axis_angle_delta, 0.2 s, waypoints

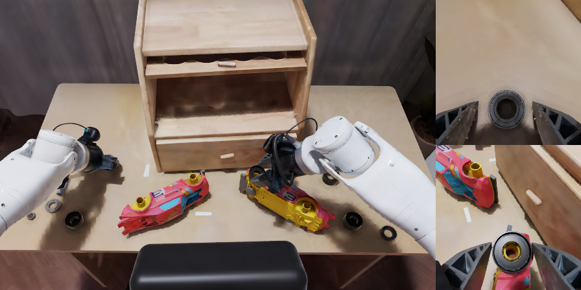R 428 -119 129, 24 56 -79, 92 -40 0, 45. L 547 312 12, 49 -18 -85, -35 -94 -1, 58. Camera -4 2 853, 58 -2 -81, -2 -100 1

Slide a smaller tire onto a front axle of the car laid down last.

right position: 0.2 0.1 0.0; rotation: -0.94 0.35 0.01 4.1; gripper: 0.0
left position: 0.0 -0.1 0.0; rotation: -0.99 -0.14 -0.04 0.1; gripper: 5.6
